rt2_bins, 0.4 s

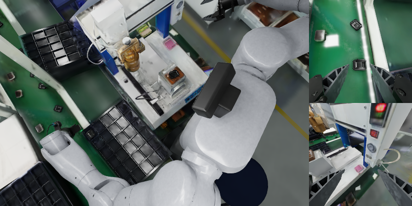R 248 -506 233, 71 38 -59, 47 -88 0, 82. L 524 274 3, 36 -18 -92, -44 -90 0, 52. Camera 97 167 1010, 14 -23 -96, -85 -52 0

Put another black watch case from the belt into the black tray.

0 128 128 128 128 128 128 1 128 128 120 128 128 131 90
